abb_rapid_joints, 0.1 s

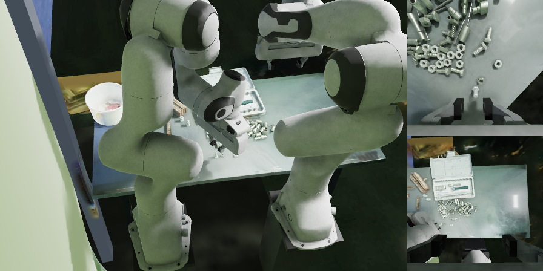R joints 0 -38 -1 -159 0 120 45, 328 -224 304, -2 2 -100, -2 -100 -2, 78. L joints -21 11 -18 -159 19 157 45, 244 2 53, -11 18 -98, -84 -54 -1, 26. Camera -663 203 1137, 66 -11 -74, -16 -99 1
T_ROB_R: MoveAbsJ [-0.2,-37.7,-1.0,-158.8,0.2,120.1,45.0], vmax, fine, tool0;
T_ROB_R: g_MoveTo 78.0;
T_ROB_L: MoveAbsJ [-21.2,10.7,-17.9,-159.5,19.0,157.1,44.5], vmax, fine, tool0;
T_ROB_L: g_MoveTo 26.5;

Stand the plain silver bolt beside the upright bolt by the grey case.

T_ROB_L: MoveAbsJ [-22.2,14.0,-16.3,-158.4,22.2,158.9,42.0], vmax, fine, tool0;
T_ROB_L: g_MoveTo 29.7;
